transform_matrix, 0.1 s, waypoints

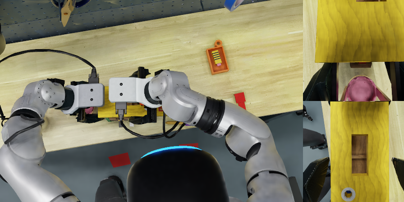R 261 60 120, 4 49 -87, 100 -9 0, 81. L 267 135 66, -6 -60 -80, -100 9 1, 58. Camera 103 32 1029, 17 -2 -99, -11 -99 0
right matrix: 0.081 0.996 0.045 0.261 0.864 -0.093 0.495 0.060 0.497 -0.002 -0.868 0.120; gripper: 0.081
left matrix: -0.062 -0.996 -0.064 0.267 -0.795 0.088 -0.601 0.135 0.604 0.014 -0.797 0.066; gripper: 0.058

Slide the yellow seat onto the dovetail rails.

right matrix: 0.083 0.996 0.033 0.258 0.865 -0.088 0.494 0.062 0.495 -0.013 -0.869 0.120; gripper: 0.082
left matrix: -0.060 -0.996 -0.060 0.267 -0.795 0.084 -0.600 0.137 0.603 0.012 -0.797 0.066; gripper: 0.017
